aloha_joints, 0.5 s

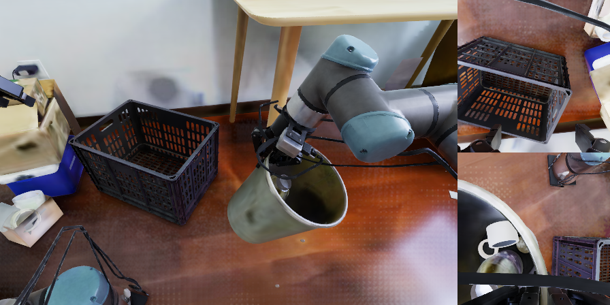R joints 115 -101 92 -95 -71 36, 324 12 425, 6 38 -92, 13 91 39, 5. L joints 129 -112 90 -89 -115 30, 284 636 525, 52 -13 -84, -2 99 -17, 88. Camera -109 -14 850, 72 18 -67, 25 -97 0
[2.246, -1.962, 1.579, -1.553, -2.013, 0.524, 1.00, 2.013, -1.759, 1.610, -1.652, -1.244, 0.623, 0.06]

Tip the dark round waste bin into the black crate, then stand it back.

[2.246, -1.962, 1.579, -1.553, -2.013, 0.524, 1.00, 2.147, -1.752, 1.503, -2.005, -1.135, 1.096, 0.00]
